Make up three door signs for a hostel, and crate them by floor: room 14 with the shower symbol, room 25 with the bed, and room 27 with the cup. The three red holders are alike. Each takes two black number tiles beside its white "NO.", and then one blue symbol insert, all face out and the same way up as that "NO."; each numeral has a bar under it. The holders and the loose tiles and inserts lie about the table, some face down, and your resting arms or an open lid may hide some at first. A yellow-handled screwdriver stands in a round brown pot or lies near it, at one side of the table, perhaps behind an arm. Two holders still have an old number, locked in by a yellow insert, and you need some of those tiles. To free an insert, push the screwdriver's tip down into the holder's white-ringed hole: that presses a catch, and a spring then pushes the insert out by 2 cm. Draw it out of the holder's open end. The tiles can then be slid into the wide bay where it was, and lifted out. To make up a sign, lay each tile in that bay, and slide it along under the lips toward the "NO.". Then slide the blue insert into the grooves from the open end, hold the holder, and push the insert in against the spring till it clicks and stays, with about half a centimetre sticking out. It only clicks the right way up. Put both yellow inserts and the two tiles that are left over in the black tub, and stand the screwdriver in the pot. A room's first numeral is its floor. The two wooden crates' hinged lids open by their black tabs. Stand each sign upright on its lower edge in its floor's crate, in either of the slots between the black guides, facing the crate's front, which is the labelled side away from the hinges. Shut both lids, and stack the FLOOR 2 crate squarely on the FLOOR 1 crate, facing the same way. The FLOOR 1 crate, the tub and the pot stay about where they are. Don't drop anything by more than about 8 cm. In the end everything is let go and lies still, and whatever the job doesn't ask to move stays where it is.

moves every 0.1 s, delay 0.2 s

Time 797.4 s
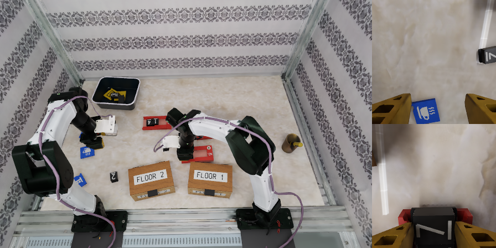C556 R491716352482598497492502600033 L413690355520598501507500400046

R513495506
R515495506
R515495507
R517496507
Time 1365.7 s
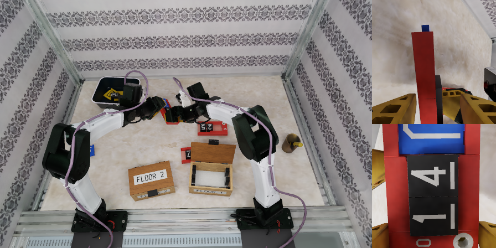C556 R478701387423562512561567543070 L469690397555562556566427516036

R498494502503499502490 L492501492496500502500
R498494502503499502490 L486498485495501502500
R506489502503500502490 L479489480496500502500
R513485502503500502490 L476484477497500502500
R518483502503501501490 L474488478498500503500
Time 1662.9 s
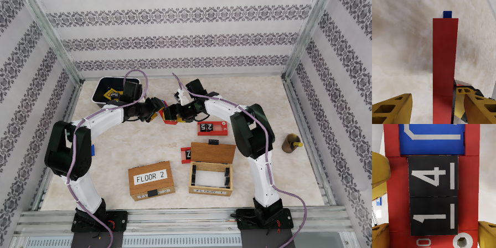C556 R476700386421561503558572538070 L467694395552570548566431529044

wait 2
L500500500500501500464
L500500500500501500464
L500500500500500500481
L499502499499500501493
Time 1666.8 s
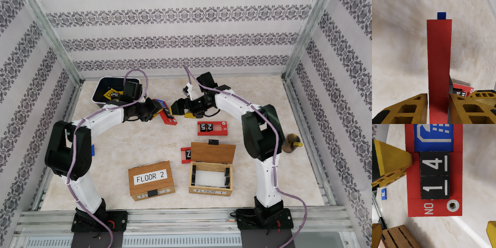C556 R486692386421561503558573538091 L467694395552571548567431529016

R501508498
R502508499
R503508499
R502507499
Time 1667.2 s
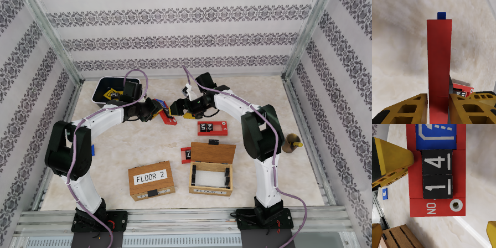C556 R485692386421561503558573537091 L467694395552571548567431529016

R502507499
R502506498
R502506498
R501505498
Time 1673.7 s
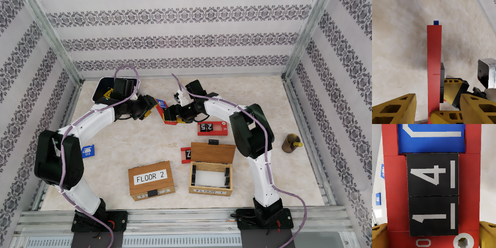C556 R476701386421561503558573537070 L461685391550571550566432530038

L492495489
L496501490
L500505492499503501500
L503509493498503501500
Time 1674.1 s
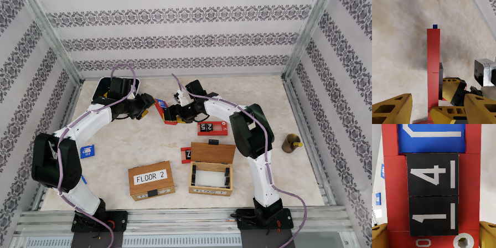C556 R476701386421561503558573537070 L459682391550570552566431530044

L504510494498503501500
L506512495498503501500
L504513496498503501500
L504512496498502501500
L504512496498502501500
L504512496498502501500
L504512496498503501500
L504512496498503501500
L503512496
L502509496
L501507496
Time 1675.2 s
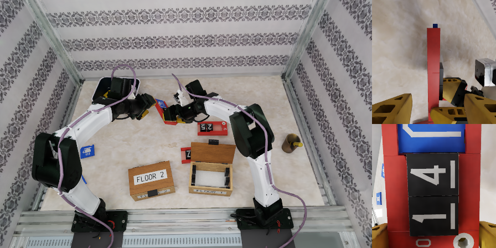C556 R476701386421561502557573537070 L459683391550570551566431530044

L501504497
L501502498
hold
hold
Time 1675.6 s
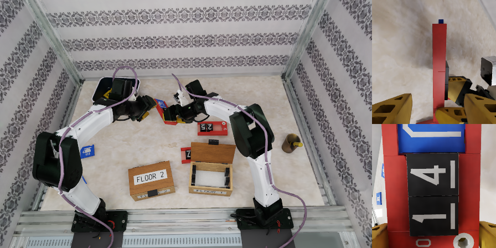C556 R476701386421561502557573537070 L459685390550571550568432529044

hold
L506503504501499499500
L510507509502499498500
L513511511
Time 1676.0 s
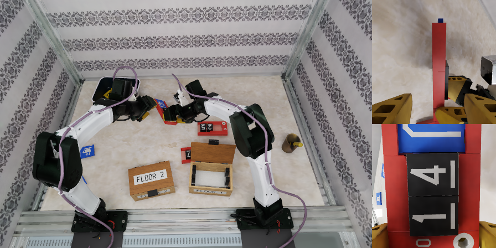C556 R476701386421561502557573537070 L460685390550571550568432529044

L511512511
L508509510500497499500
L505506509500496499500
L502503508500496499500
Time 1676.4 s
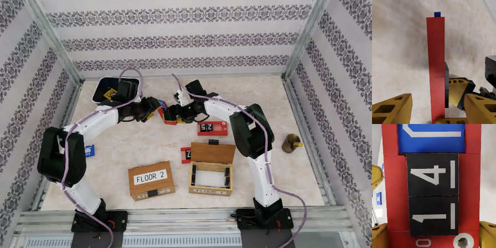C556 R476701386421561502557573537070 L464690392552570549568431526044

L501502508500496500500
L501503508500496500500
L502504507499496500500
L502504508499496500500
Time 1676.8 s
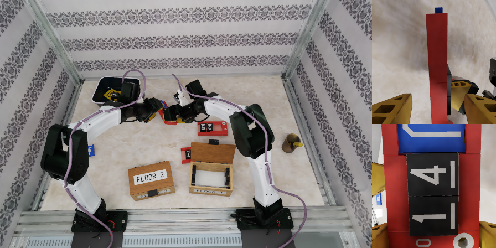C556 R476701386421561502557573537070 L466692393552570548568432526044

L501501508500496500500
L499497508501496500500
L498494508501496500500
L498493508501495500500
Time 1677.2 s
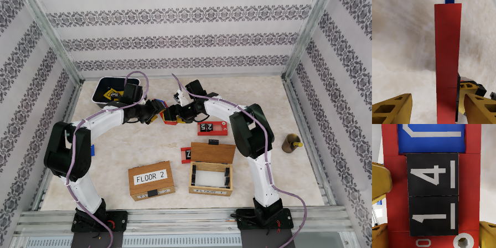C556 R476701386421561502557573537070 L467695393552572546568432527044

L498493508501495500500
L498493508501496500500
L498493507501496500500
L499493507502497500500
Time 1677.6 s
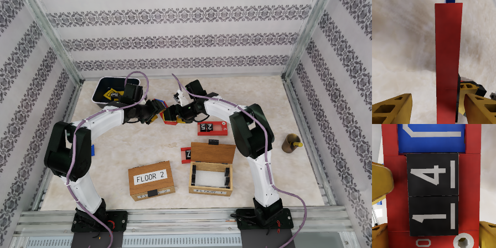C556 R476701386421561502557573537070 L467695393552571546568432528044

L499495505
L499497503
L500498501
L500498501
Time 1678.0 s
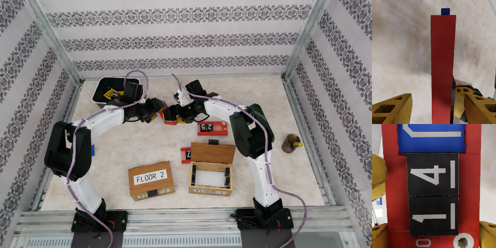C556 R476701386421561502557573537070 L467694394551571548567432529044

hold
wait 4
L500499500500500500464
L500499500500500500464
L500499500500500500481
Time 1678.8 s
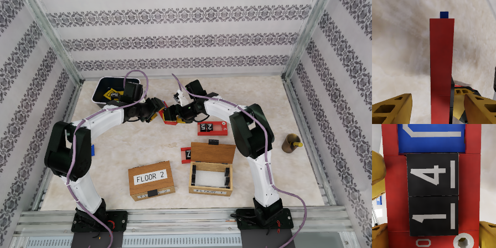C556 R476701386421561502557573537070 L467694395551571549567432529027

L500500499500500500493
L500500500500500500493
L500500500500500500493
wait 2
R500500500500500500522
R500500500500500500522
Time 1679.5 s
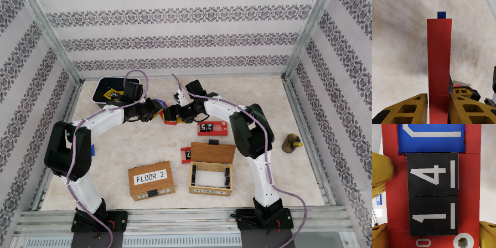C556 R476701386421561502557573537070 L467694395551571549567431529016

R501501500500500499515
R502503499
R502504499
R502504499
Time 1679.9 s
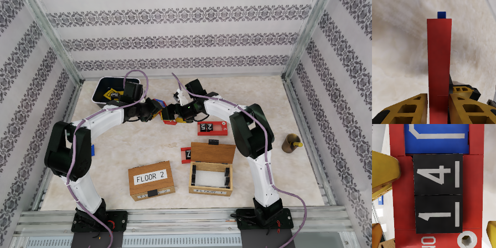C556 R476700386420560502557573538091 L466694395550571550567432529016

R511500497498500498500
R520497494497499497500
R529490493497499497500
R534482493497500498500
R534475493
R525476491
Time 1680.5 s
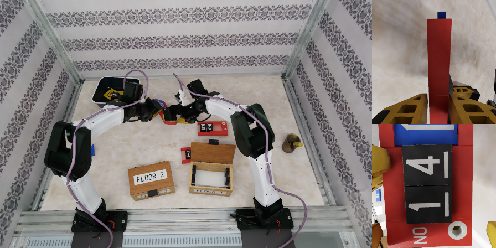C556 R480700386422562500558573537091 L466694395550571550567432529016

R519482492
R516489493498500500500
R514491496
R509492497
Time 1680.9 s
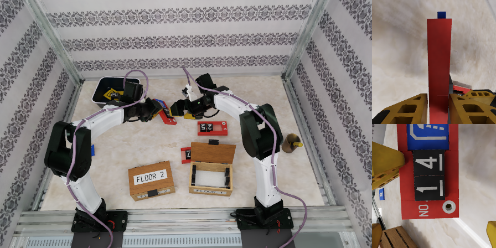C556 R486694386422562502558572537091 L466694395550571550567432529016

R504493495
R499494494
R497496494
R495497495
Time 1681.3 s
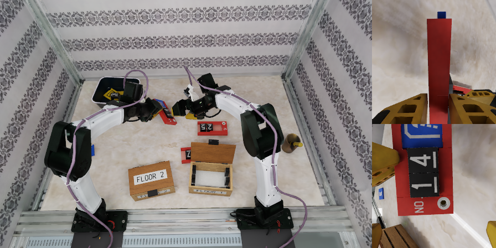C556 R487695387422562502558573536091 L466694395550571550567432529016

R494498494
R495498495
R497498496
R499498497
R499498497
R500498497
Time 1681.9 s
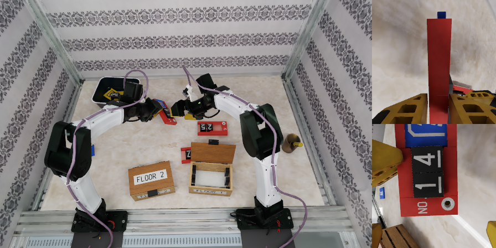C556 R486694386421562501558573537091 L466694395550571550567432529016

R500498497
R500499497
R500499497
R500498498
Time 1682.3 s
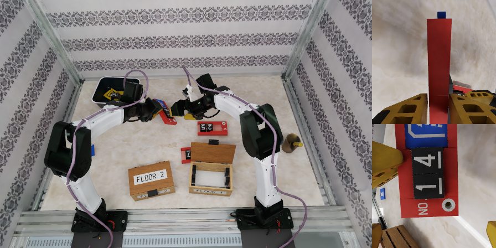C556 R486694386421562502558573536091 L467694395550571549567432529016

R501498499
hold
hold
hold
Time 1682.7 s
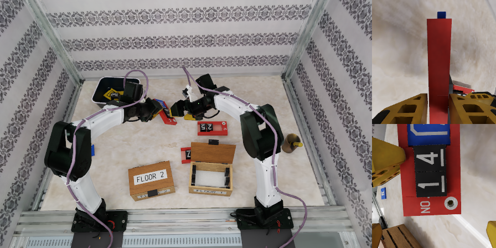C556 R486694385421562502558573536091 L467694395551571549567432529016

R501502501
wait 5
R493504504501500500500
R486506507503501501500
R481510506
R479514504501500501500
R482519503
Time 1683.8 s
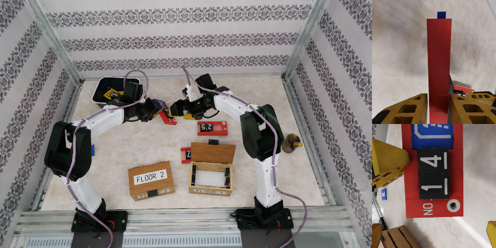C556 R484693386420560504557573538091 L467694395551571549567432529016

R486524504
R491526505497501498500
R492527504496501497500
R492526503496500497500
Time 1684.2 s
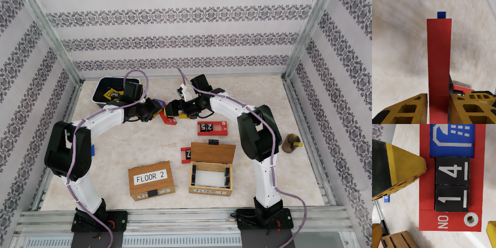C556 R479693386419558504555573540091 L467694395551571549567432529016

R490525502497500497500
R489525502497500497500
R490522503497500498500
R493520505498501498500
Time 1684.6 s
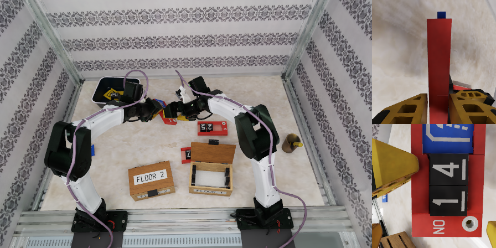C556 R478695385420559503555573540091 L467694395551571549567432529016

R495518506
R496516506
R496517505
R496517504498501498500
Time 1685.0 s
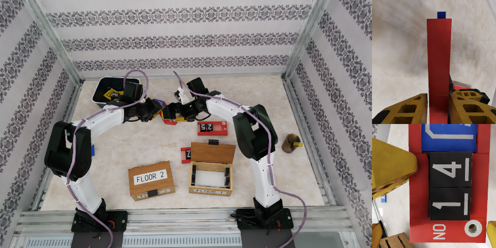C556 R477696385420560503556573540091 L467694395551571549567432529016

R496515504
R497509503
R498500503
R499494503
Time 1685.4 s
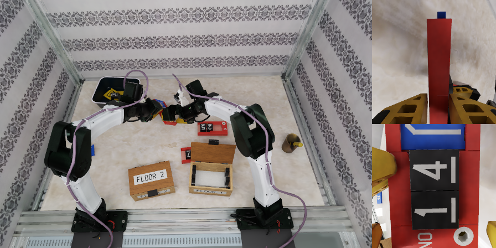C556 R476702385421562501558573537091 L467694395550571549567432530016

R499494502
R500496501
R500497500
hold
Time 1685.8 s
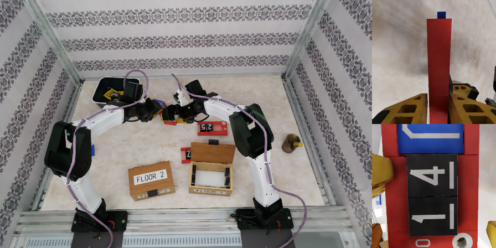C556 R476701386421561502557573538091 L467694395550571549567432530016

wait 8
R500499499500499500469
R500499499500500500469
R500499499500500500484
R501499499500500500490
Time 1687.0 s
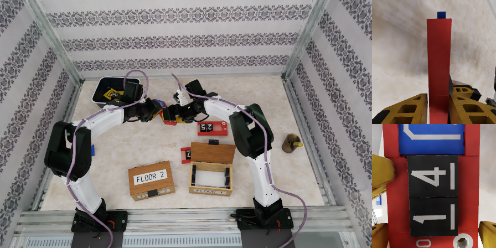C556 R476701386421561502557573538073 L467694395550571549567432530016

R501499500500500500490
R500499499500500500490
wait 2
L500499500500500500522
L500499500500500500522
L499500499500500500515
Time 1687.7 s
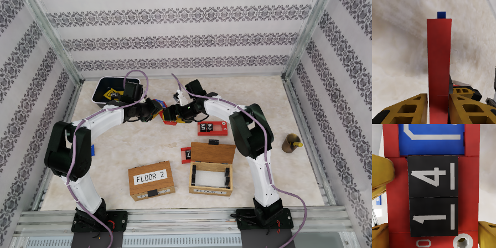C556 R476701386421561502557573538070 L467694395551571549567432529019

L498502498
R500498499 L498503497
L498503497
L491500491496500502500
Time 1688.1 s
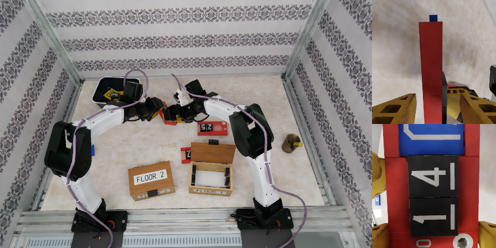C556 R476701386421562503558572537070 L467693395551570550566431528036

L485497484495500503500
L479487479495500503500
L477478476497500502500
L476475477
L480485480
L483494484498500502508
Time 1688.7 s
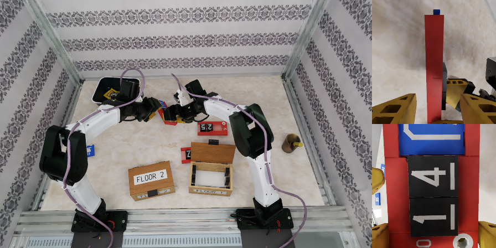C556 R476701386421562502558572537070 L464688392551571549566431530036

L484499488498500503508
L483498490499499502500
L485499491
L491503492
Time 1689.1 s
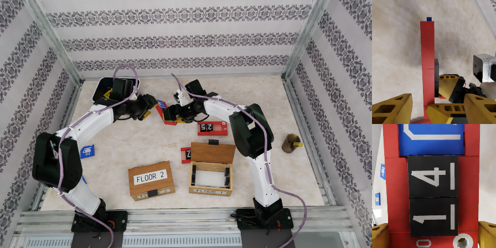C556 R476701386421562502558572537070 L461683390551569551566430529044

L496509492498501503500
L498513493497501503500
L500515494497501503500
L500516496497501503500
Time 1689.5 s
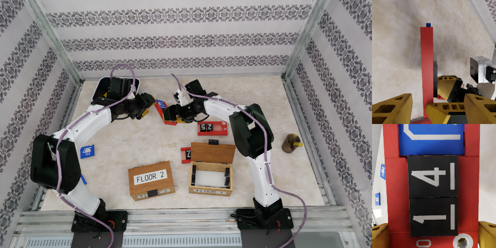C556 R476701386421562502558572537070 L460681390551569552565430529044

L500517496497501503500
L500517496497501503500
L499517496497501503500
L499517497497501503500
L498517497497500503500
L498515497498500503500
L498511497
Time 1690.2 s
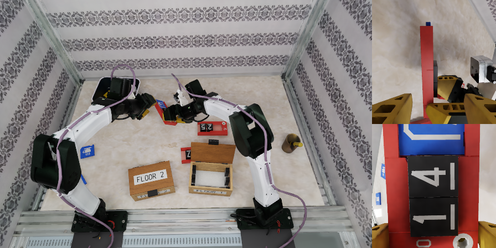C556 R476701386421561502558573537070 L460683390551569551566430530044

L498505499
L498501502
L499500502
hold
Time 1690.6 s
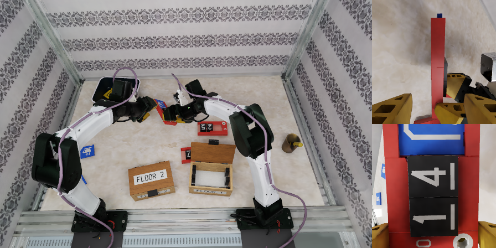C556 R476701386421561502557573538070 L460685389550571550567432530044

hold
hold
hold
hold
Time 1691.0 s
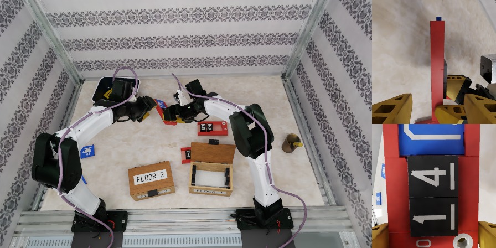C556 R476701386421561502558573538070 L460685389550571550567432530044

L504504504499501499500
L509507509500501498500
L512511511
L513508512501501498500
L512502511
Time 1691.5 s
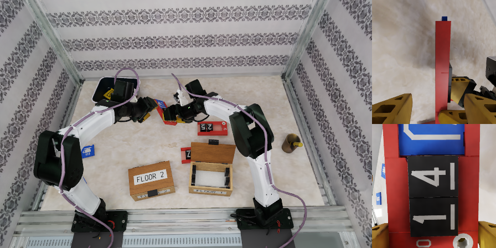C556 R476701386421561502558573538070 L461689390549572549567433531044

L510500511
L507496510
L506495509501499498500
L506495509
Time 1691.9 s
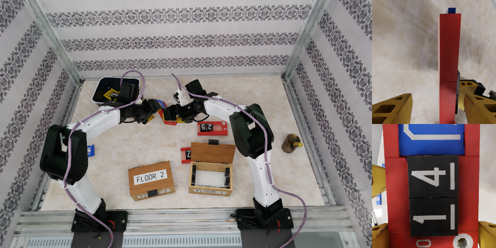C556 R476701386421561502558573538070 L464694392550572547568433529044

L506496509
L507495510
L506492511501498497500
L505490510501498497500
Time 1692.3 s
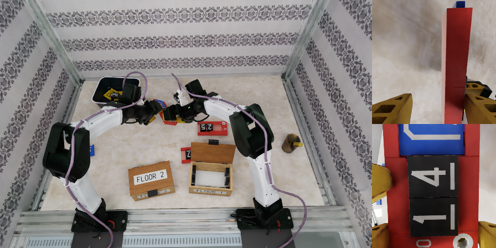C556 R476701386421561502558573537070 L465696392550573546569434530044

L504488509501498497500
L503487508502498497500
L503487508502498497500
L503487508502498497500
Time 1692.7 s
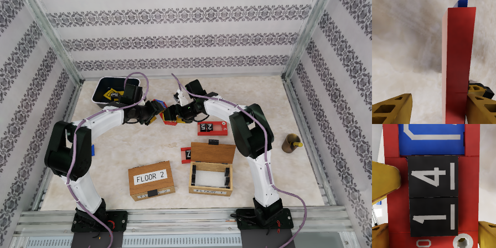C556 R476701386421561502558573537070 L466697393550573546569434530044

L502488507502498498500
L502491505
L501496502
hold
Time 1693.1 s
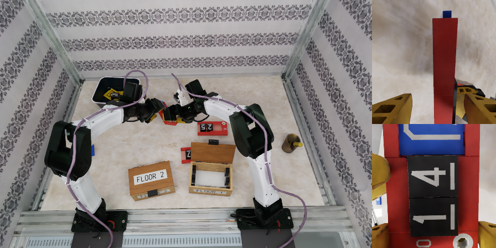C556 R476701386421561502558573537070 L466694394551572548567432530044

hold
hold
L500500500500501500464
L500500500500501500464
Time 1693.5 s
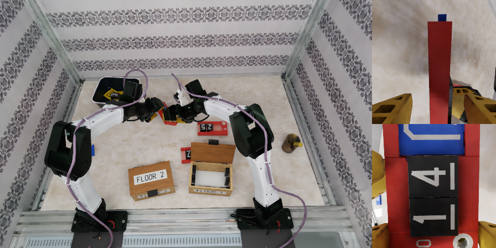C556 R476701386421561502558573537070 L466694395551571548567432530044

L500500500500501500481
L499500500499500500493
L499500500500500500493
L499500500500500500493
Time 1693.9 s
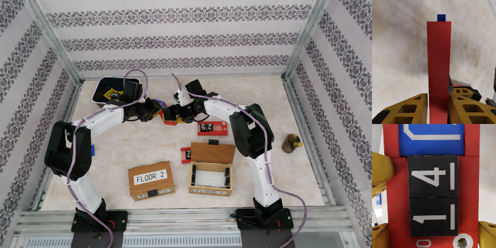C556 R476701386421561502558573537070 L466694395551571548567432530016

hold
hold
R500500500500499500522
R500500500500500500522
R500500501500500500515
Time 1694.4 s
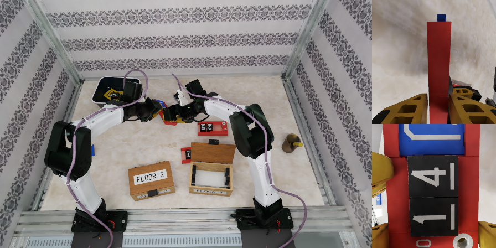C556 R476701386421561502557573537073 L466694395551571548567432530016

R500502501
R500503501 L500497501
R500504501 L501497501
R509500499498500499500 L501497501
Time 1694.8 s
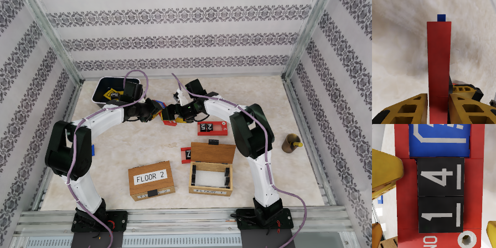C556 R476700386420561502557573538091 L466695394550572548567433531016

R518497497497499498500 L500498501
R527490495497499498500 L500498501
R532484494496500498500 L501498500
R531483494496500498500 L501498500
R523489491495499498500 L501498501
R518496492495500498500 L500498501
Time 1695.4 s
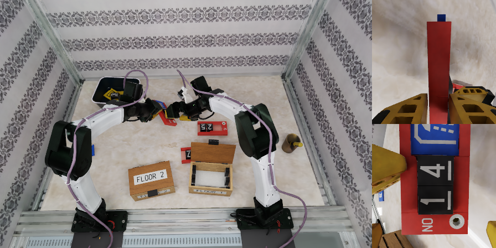C556 R483694387420560503557573539091 L466695394550572548567433531016

R515499494494502498500 L500498501
R513499496495502498500 L500498501
R508501496496502499500 L501498500
R502505494496501499500 L501498500
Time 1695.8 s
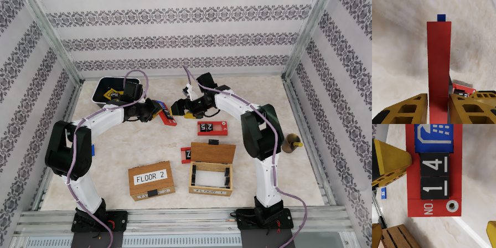C556 R486692387421561503557573538091 L466695394550572548567433531016

R498508493496500499500 L500498500
R496511493496500499500 L500498501
R495512494496500499500
R494512494496500499500
